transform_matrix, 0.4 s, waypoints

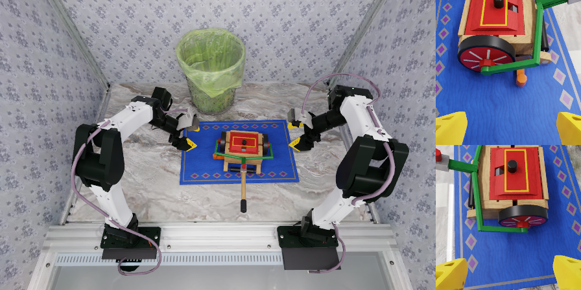R 318 -264 177, 7 65 -75, 99 -11 0, 69. L 341 89 132, -8 -76 -64, -100 9 1, 69. Camera -112 -2 853, 50 0 -87, 0 -100 -1
right matrix: 0.087 0.994 0.071 0.318 0.749 -0.112 0.653 -0.264 0.657 -0.004 -0.754 0.177; gripper: 0.069
left matrix: -0.049 -0.996 -0.079 0.341 -0.640 0.092 -0.763 0.089 0.767 0.013 -0.641 0.132; gripper: 0.069

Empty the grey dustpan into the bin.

right matrix: 0.087 0.994 0.073 0.318 0.748 -0.113 0.654 -0.264 0.658 -0.003 -0.753 0.177; gripper: 0.070
left matrix: -0.067 -0.994 -0.087 0.337 -0.625 0.110 -0.773 0.090 0.778 0.002 -0.629 0.155
